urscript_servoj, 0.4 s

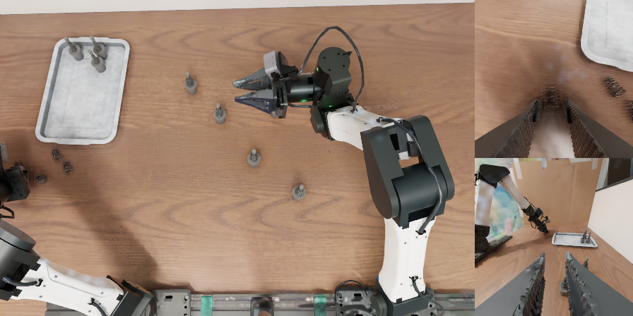R joints 17 125 70 57 -77 2, 409 38 188, -5 100 0, 100 5 1, 31. L joints 57 116 62 -6 30 41, 302 572 18, 65 9 -76, 15 -99 0, 30. Camera 24 24 895, 33 3 -94, -1 -100 -3
servoj([0.2901, 2.1866, 1.2286, 0.9960, -1.3446, 0.0339]) # right
rq_move(174) # right
servoj([1.0000, 2.0187, 1.0754, -0.1130, 0.5197, 0.7090]) # left
rq_move(175) # left

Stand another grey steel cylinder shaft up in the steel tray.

servoj([0.9816, 1.7895, 1.0296, -0.2558, 0.5906, 0.7101]) # left
rq_move(172) # left
